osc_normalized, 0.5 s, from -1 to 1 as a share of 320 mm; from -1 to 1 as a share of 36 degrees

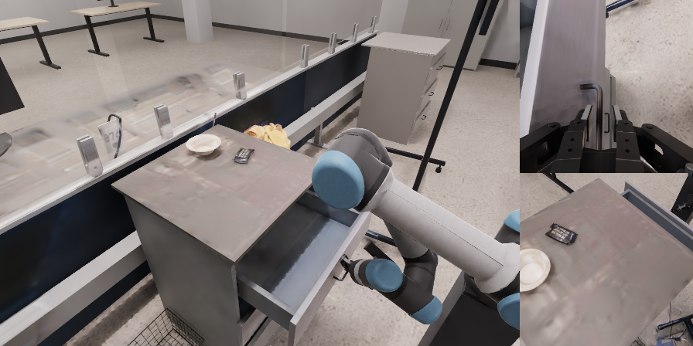R 347 37 641, 38 -49 -78, -90 1 -44, 21. Camera 204 724 1511, 49 -65 -59, -81 -59 -2

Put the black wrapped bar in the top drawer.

[0.065, -0.035, 0.277, 0.090, 0.139, 0.113, 0.50]
